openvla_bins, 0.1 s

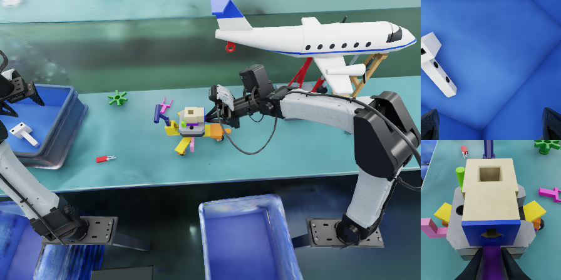R -1 -72 705, -87 25 43, 0 -87 49, 14. L -601 -106 717, 3 46 89, 86 -46 21, 82. Camera 714, -1 -49 -87

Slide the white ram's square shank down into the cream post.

128 128 128 128 128 128 0 120 132 130 127 123 121 214
